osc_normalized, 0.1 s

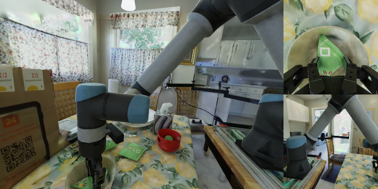R 603 179 47, 0 0 -100, -75 66 0, 48. Camera 426 452 395, 15 -97 -21, -98 -16 7

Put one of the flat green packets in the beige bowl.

[0.000, 0.000, 0.000, 0.001, -0.006, 0.000, -0.46]
